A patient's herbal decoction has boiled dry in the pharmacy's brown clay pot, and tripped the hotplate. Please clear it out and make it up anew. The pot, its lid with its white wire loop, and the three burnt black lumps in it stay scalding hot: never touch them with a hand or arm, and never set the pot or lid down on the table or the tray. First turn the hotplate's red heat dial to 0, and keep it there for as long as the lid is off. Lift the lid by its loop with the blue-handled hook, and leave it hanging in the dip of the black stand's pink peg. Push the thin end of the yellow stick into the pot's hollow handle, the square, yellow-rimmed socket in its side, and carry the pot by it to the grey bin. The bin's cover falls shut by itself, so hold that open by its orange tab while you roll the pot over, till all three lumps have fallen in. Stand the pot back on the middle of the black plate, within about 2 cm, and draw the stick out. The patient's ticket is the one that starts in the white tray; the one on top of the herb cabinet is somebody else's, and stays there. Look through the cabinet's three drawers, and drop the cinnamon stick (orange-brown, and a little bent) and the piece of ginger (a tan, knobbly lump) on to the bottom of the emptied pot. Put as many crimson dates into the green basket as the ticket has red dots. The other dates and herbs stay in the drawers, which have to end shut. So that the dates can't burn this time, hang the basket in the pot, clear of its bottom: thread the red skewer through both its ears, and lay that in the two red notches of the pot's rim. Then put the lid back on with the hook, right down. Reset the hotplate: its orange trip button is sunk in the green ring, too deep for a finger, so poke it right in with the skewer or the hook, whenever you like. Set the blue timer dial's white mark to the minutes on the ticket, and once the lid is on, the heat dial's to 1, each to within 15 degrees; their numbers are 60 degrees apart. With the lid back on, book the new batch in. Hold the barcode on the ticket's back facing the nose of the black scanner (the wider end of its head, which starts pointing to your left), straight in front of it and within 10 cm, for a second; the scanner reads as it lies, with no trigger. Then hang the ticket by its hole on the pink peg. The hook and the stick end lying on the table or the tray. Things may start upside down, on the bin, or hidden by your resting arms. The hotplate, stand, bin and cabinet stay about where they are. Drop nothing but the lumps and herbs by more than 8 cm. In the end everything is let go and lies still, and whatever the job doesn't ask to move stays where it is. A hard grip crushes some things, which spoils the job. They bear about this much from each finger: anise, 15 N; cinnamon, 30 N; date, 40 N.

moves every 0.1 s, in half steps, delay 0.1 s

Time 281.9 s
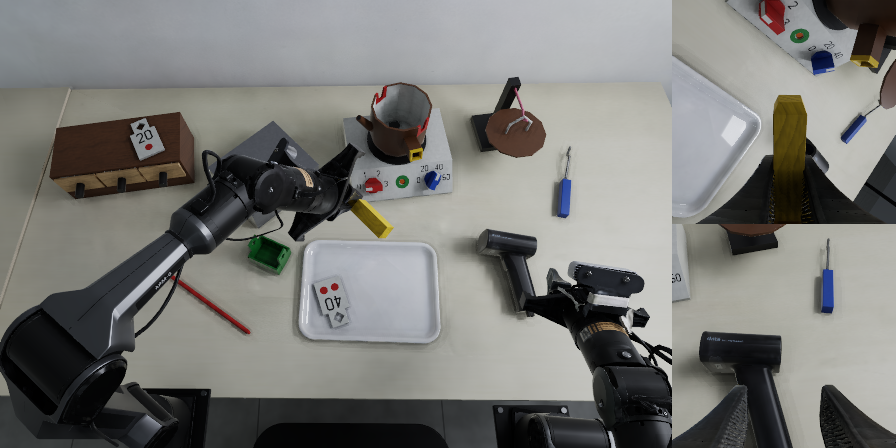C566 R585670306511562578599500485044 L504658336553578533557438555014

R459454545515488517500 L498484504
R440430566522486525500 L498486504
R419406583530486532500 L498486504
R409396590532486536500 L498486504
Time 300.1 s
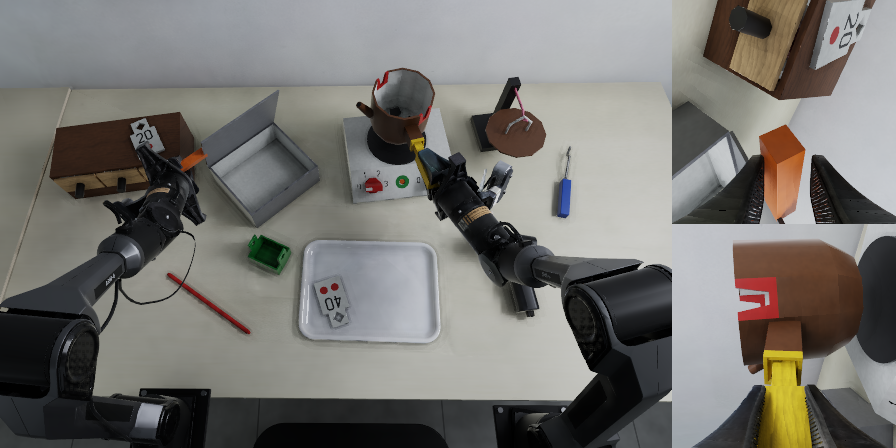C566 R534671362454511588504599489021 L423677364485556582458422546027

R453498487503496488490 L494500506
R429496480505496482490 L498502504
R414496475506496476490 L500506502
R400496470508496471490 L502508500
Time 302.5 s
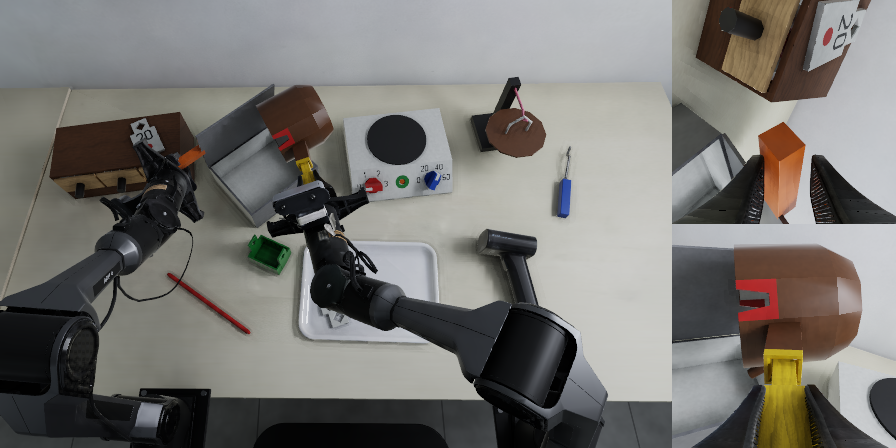C566 R485665349480528594593474527021 L423676364486556582459422546027

R488514497514492443490
R488514495514492443490
R488514495515492445490
R488514495513492449490
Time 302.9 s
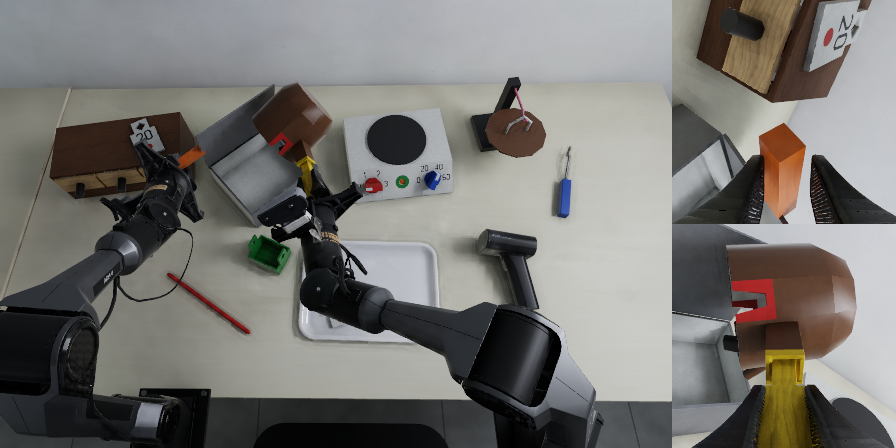C566 R485666349487525596579445525021 L423677364486556581459422547027

R488512497513494453490
R488512497510494465490
R486514497506494476490
R486516497503494486490
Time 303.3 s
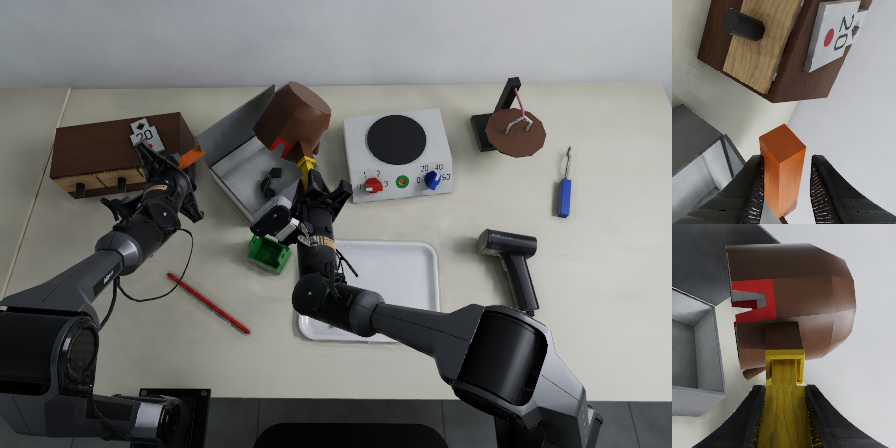C566 R485665349491521597565427522021 L423677364486556581459422547027

R486514497500494494490
R486514495500494498490
R486514495500494498490
R486514497500494498490
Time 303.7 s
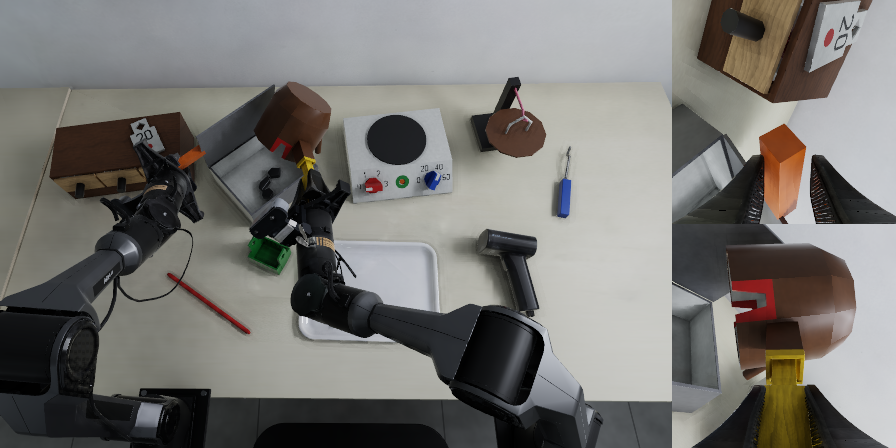C566 R485666349491521597564426522021 L423677364486556581459422547027

R488512497500494500490
R490508497
R492506499
R496506498
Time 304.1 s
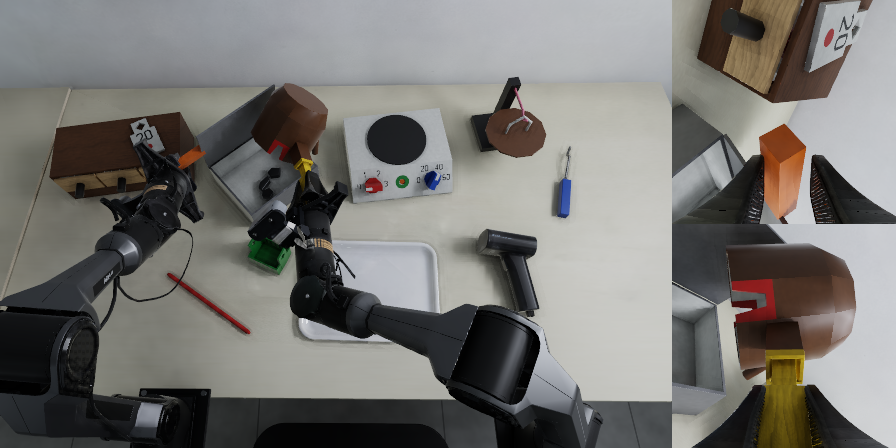C566 R484666349489520597564426522021 L423677364486556581459422547027

R498506498
R500506498
hold
hold
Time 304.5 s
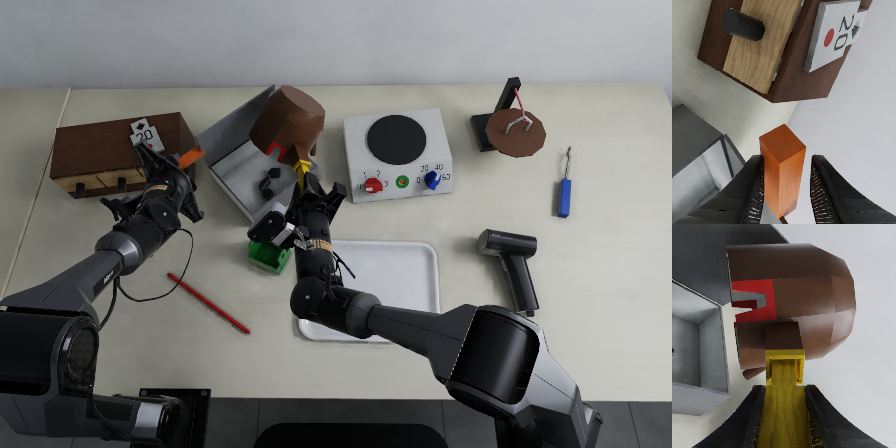C566 R484667349489521597563426523021 L423677364486556581459422547027

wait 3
R500500500497500508490
R500500500493500518490
R502498500485502545490
R504494500478504567490
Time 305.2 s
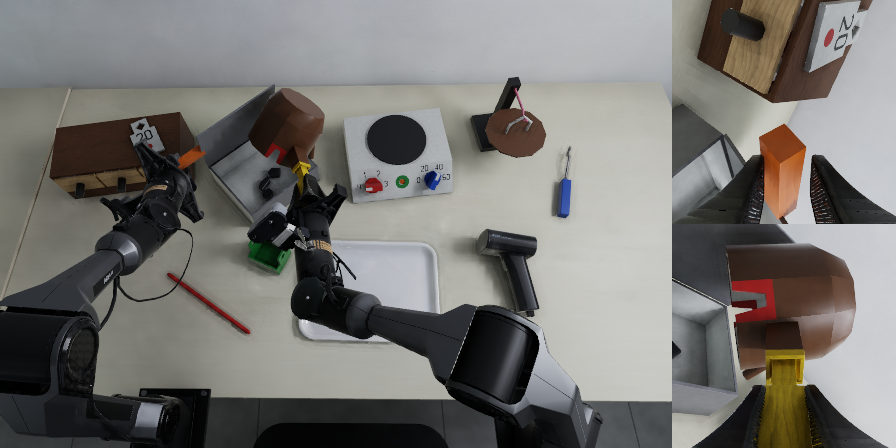C566 R483669347485525596572436528021 L423677364486556581459422547027

R504488502470506594490
R508482507467508608490
R509482509465508616490
R508482507465508618490
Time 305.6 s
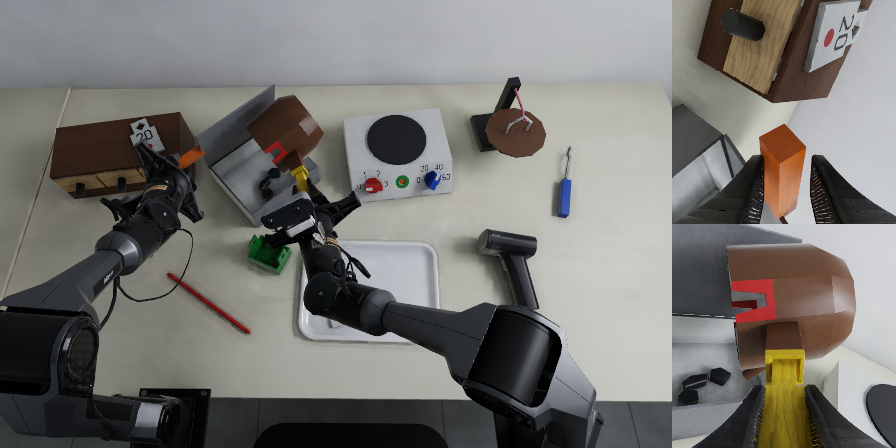C566 R483669347475530592594483531021 L423677364486556581459422547027

R506484506463508619490
R504484506463506621490
R504482506465506620490
R504480506465508620490
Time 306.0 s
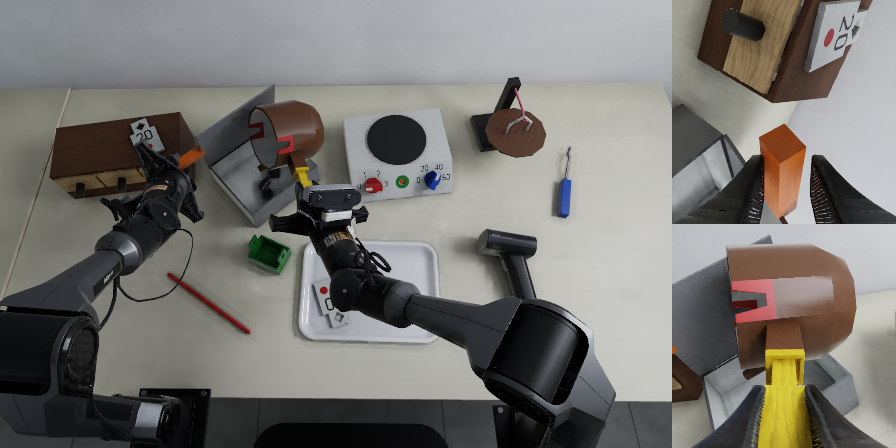C566 R483670347460529587583551521021 L423677364486556581459422547027

R533480514470508604490
R564478526478510592490
R597478538486512567490
R613476543491512553490
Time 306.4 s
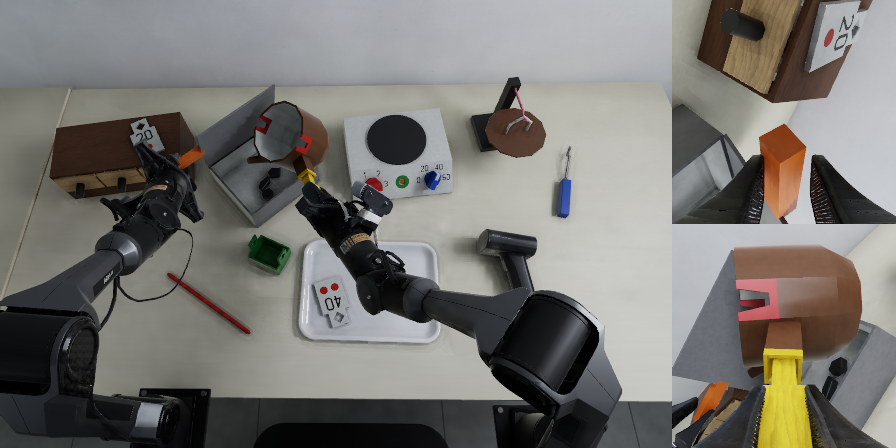C566 R490673349452524584548588503021 L423677364486556581459422547027

R621472545497512542490
R621472543498510538490
R621474541500510536490
R619474539500510536490
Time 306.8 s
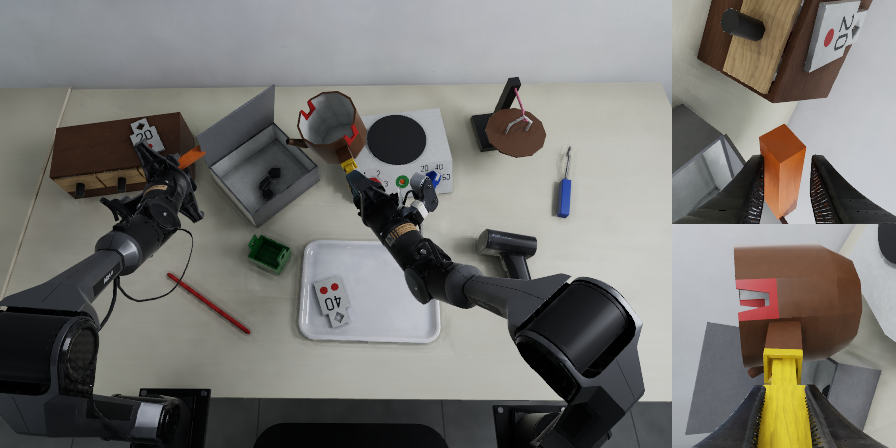C566 R509674355453521586530595493021 L423677364486556581459422547027

R619474539500510536490 L506502496
R619474539498508536490 L511506491502502498500
R611480537500508534490 L525516476
R600488532500508530490 L534522468504502498500
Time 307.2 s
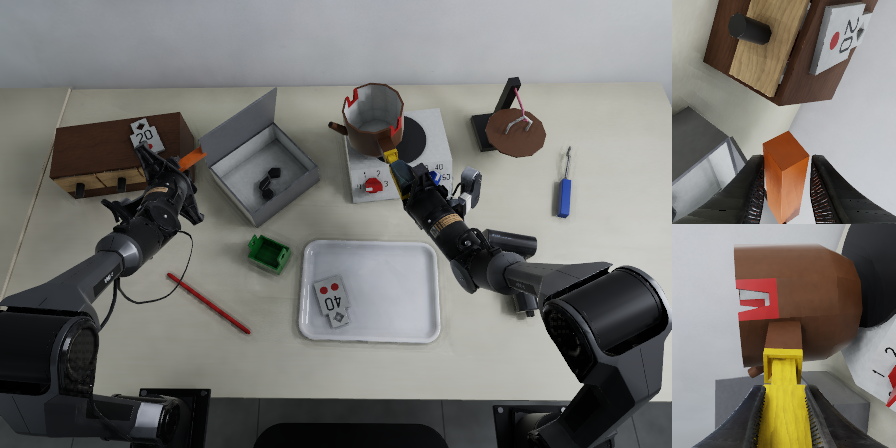C566 R528675360453518587511598486021 L423679362486557581458422547027

R564504522501506520490 L540532463
R535520514499504510490 L540540463
R516518507498504502490 L534550470
R508506505496502500490 L529562476
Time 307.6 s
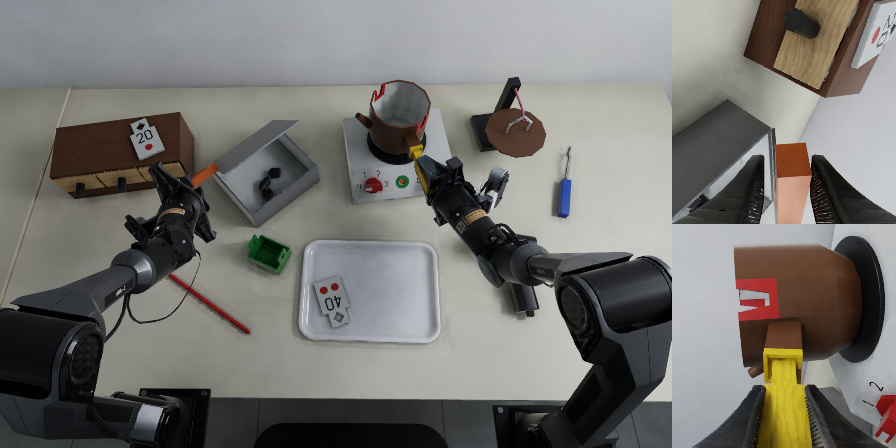C566 R534677362453517587503598482021 L429687355486556582459422547027

R508500505 L521562485
R506500506496504498490 L516552493
R506500506498504498490 L510534499
R506502506 L508520501
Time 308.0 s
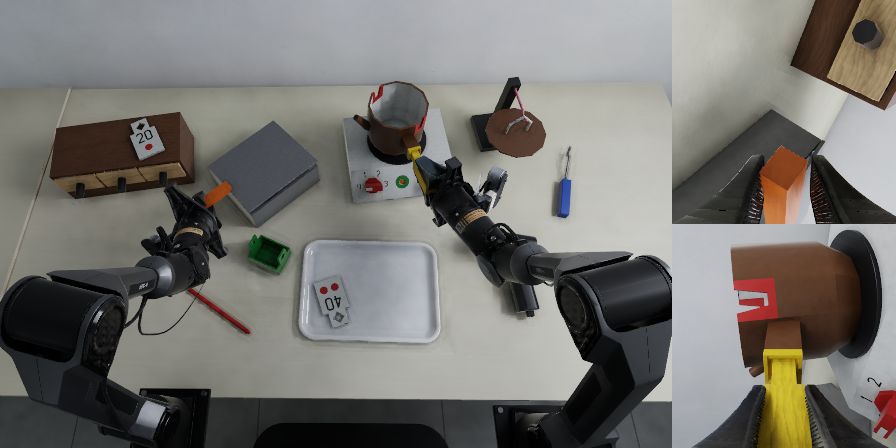C566 R534677362453518586503598481021 L431695353486557581459422548027

R508502505 L508502494504502500511
R508502505 L509490483502502500511
R508502505 L512478463500502500506
R508502505 L515464451
